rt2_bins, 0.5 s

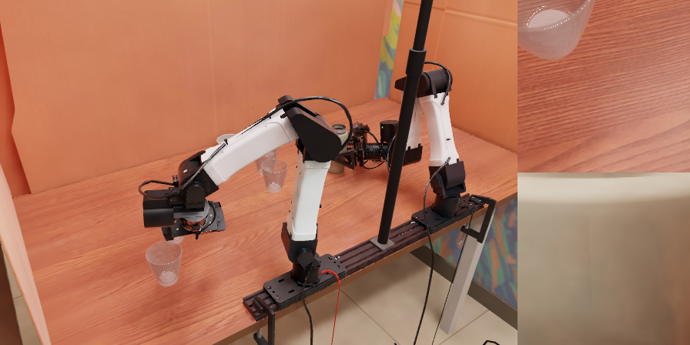R 376 -172 72, 74 65 -16, 66 -75 -2, 91. L 196 440 133, 64 -20 -74, -28 -96 2, 91. Camera -588 741 782, 73 -45 -52, -53 -85 0

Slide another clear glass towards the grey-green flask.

0 128 128 128 128 128 128 0 105 162 127 129 131 137 0
